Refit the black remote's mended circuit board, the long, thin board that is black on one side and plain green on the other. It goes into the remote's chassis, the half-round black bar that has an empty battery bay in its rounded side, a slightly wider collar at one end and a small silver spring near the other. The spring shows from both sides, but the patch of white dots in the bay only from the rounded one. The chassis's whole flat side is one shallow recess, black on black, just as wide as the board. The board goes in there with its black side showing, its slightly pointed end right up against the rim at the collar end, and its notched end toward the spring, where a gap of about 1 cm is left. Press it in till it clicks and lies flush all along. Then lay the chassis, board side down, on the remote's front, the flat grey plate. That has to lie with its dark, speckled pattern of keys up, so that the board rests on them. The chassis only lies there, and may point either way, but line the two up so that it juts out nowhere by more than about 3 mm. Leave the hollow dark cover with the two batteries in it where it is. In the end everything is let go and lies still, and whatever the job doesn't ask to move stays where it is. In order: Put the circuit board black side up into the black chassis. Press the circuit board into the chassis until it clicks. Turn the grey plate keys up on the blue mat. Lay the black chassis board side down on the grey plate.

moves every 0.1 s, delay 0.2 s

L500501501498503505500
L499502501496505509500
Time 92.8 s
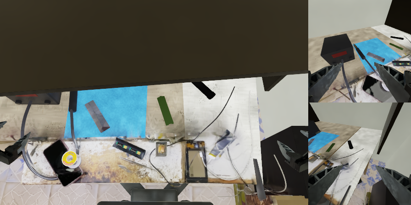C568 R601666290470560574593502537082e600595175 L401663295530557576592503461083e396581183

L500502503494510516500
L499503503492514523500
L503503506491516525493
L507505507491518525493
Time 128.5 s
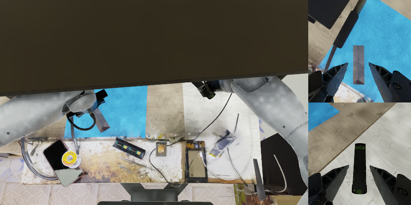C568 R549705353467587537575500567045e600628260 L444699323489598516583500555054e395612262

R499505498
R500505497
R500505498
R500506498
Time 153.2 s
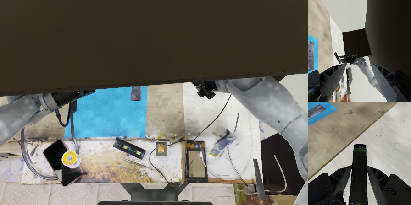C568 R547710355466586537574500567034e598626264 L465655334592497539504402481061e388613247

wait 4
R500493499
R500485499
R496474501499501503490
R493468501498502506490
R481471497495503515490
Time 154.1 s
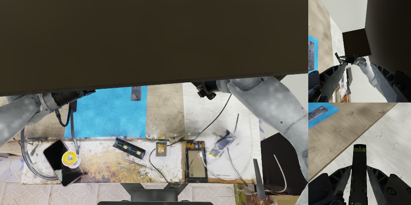C568 R547707354466587536574501567034e599625264 L465655334592497539504402481061e388613247

R471477492491505524490
R468483489489507527490
R466485487489507528490
R464485486488507529490
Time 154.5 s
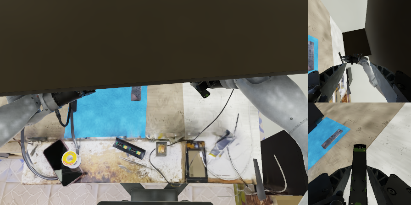C568 R538696351446579530574528561034e601625262 L465655334592497539504402481061e388613247

R465486486487507528490
R465486487488507528490
R464486486488507529490
R464487485487507529490 L505506498499498500500
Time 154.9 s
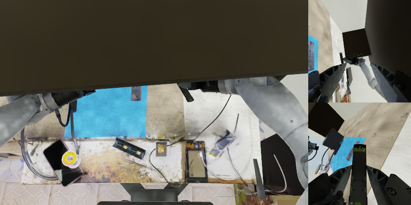C568 R523689345420555525560566545034e598631259 L465655334592497539504402481061e388613247

R464487485487507529490 L510511496498496501500
R463486485488507529490 L520523488496494502500
R463486485488507529490 L526531484494492503500
R465487486488506528490 L533537479492491503500
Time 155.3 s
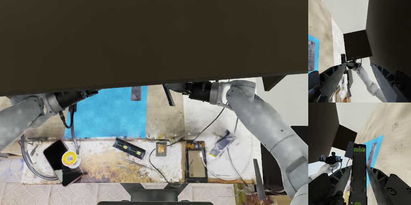C568 R509682340406522527529592525034e593639254 L468657333590498544507402482061e388614246

R467488487489506527490 L535537478493489503500
R475491491492504519490 L534530481494493502500
R482494493494502512490 L531522486495496501500
R493494499498502507490e490507494 L529513496498497500500
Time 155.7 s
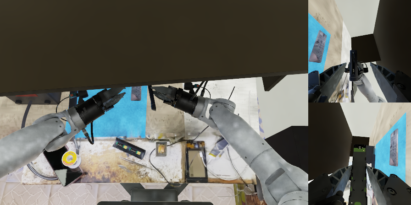C568 R496677334406491534494599509034e584648249 L480671328582507557514401491061e389618244

R497497500e494504496 L530509498
R499498501 L525505500
R499498501 L519504501
R500498501 L510503500
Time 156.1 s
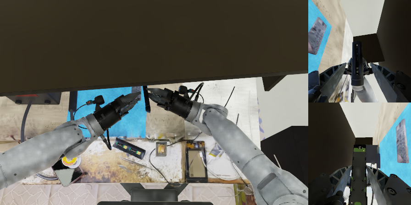C568 R493676333408485536486599505034e581650246 L491676326580508559514401494061e393624245

R500498501 L504502499
R500498501 L500503499
L500503499
L501503499
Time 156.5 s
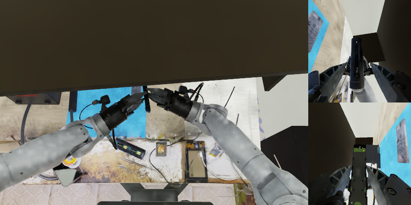C568 R493676333408484536485599505034e580650246 L495676327580508559514401494061e395626247

L501502499
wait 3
L500501499
L501501497499499500500
L501501497499499500460
L501500497499500500460
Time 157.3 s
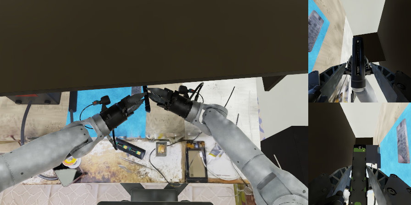C568 R493676333408484537485599506034e580650246 L495677326580509559515401495061e395626247

L500500499500500500460
L500500499500500499466
L500500499500500500466
L500500499500500500466
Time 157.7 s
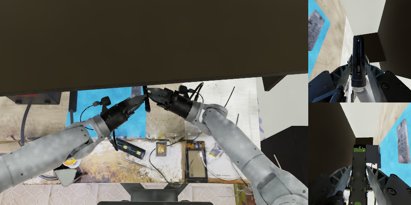C568 R493676333408484536485599506034e580650246 L495677326580509560515401495034e395626246

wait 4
R500500500500500500524
R500500500500500500524
R500501500500500499519
hold
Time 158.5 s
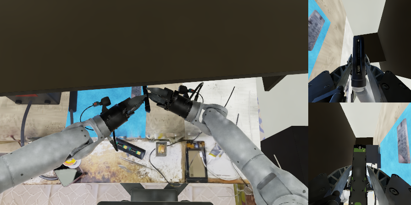C568 R493675333408484536485599506046e580650246 L495677326580509560515401495034e395626246

hold
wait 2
R509501502
R519503503
R530504499 L497503502499500506490
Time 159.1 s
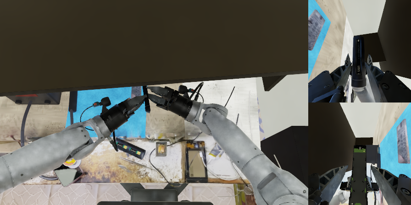C568 R493676333408484536485599506057e581650246 L495677326580509560515401495034e394626246

R536504494500500497500 L494506503499501511490
R528503487501500496500 L488510506498501521490
R516500482501500496500 L483516507497502529490
R506500487 L481513508498502531490
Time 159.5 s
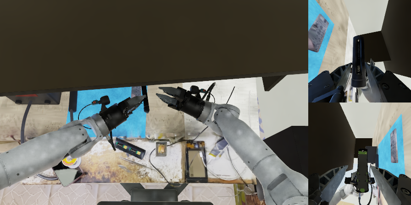C568 R505676332408486536487599506057e586648245 L493680326578521559528404498034e393623247

R502502494 L481515508498502533490
R500501498 L483514508497503533490
L483513509497503533490
L485513509498503532490
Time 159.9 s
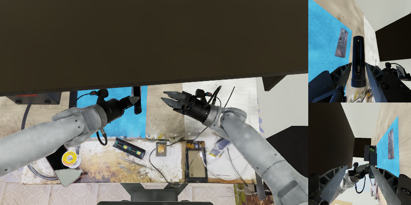C568 R507676329408488536490599507057e590646241 L484689328560559554570429501034e391617250

L486514508498503532490
L487514508497502531490
L488514509497502530490
L492510507498502521490
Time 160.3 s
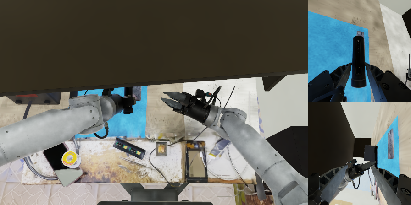C568 R507676328408488536490599507057e590646241 L475696331524584548596472501034e396618260

L497506505499502513490
L497504503500501507490
hold
hold
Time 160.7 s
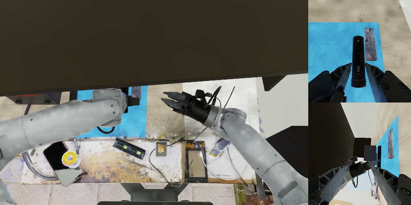C568 R507676328408488536490599507057e590646241 L472700333501589546600499499034e404620269

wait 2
L503501507
L507501513
L515502522500500501490
L520502530
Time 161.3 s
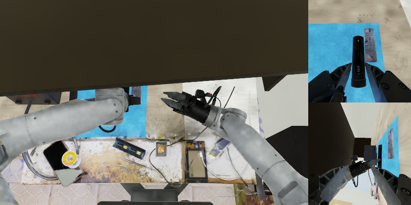C568 R507676328408488536490599507057e590646241 L472701335500589546600501499034e406621270

L519504528501500500490
L515507523
L511510516
L508510512
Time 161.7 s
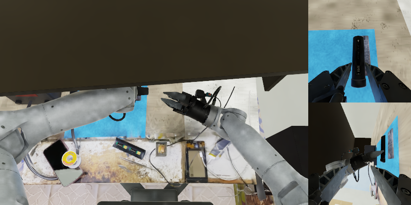C568 R507676328408488536490599507057e590646241 L479703345499589546600502499034e414623276

L504506505
L501502501
hold
hold
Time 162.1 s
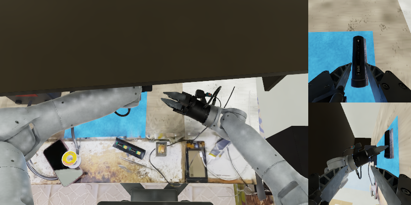C568 R507676328408488536490599507057e590646241 L481706349499589546600502499034e419625279

L503502500
L505503500
L505503499
L502503499
L500503499
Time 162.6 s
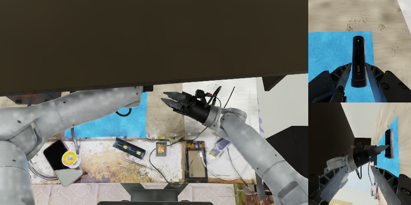C568 R507676328408488536490599507057e590646241 L482706349499589546600502499034e420625279

L500502499
L500502499
hold
L500502499
hold
L500501500500500500522
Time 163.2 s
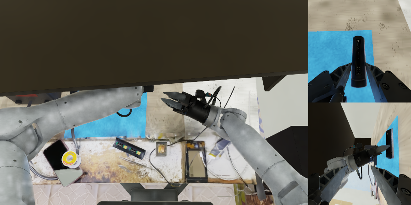C568 R507676328408488536490599507057e590646241 L483707349499589546600502499034e420625279

L500501500500500500522
L500500500500500500519
hold
hold
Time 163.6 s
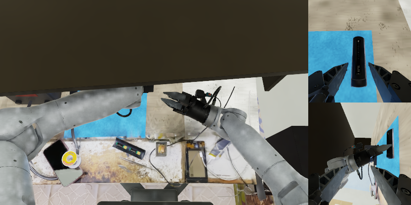C568 R507676328408488536490599507057e590646241 L482707349499589546600502499054e420625279

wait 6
L500492500
L500484499
L500473494
L500467487
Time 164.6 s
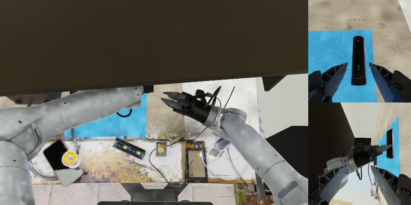C568 R507676328408488536490599507057e590646241 L483706348499589546600502499056e419625279

L500472487
L500479491
L499489496
L500495500
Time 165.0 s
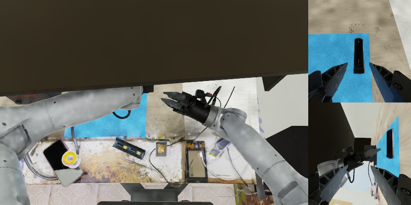C568 R507676328408488536490599507057e590646241 L483695343499589546600502499056e415622278

L499498501
L500498501
L500498501
L500499501
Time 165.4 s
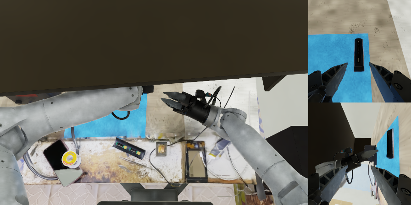C568 R507676328408488536490599507057e590646241 L482694342499589546600502498056e414621278

hold
hold
hold
hold
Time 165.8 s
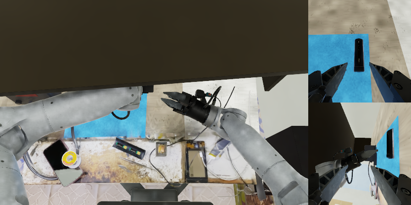C568 R507676328408488536490599507057e590646241 L482694343499589546600502499056e414621278

hold
hold
hold
hold
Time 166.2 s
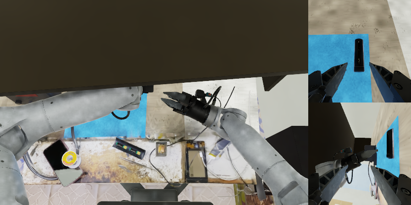C568 R507676328408488536490599507057e590646241 L482694343499589546600502499056e414621278

hold
hold
hold
hold
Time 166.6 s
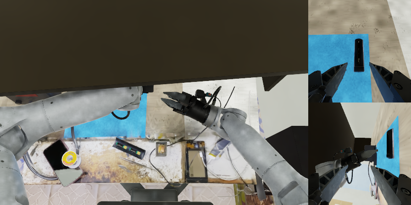C568 R507676328408488536490599507057e590646241 L482694343499589546600502499056e414621278

done
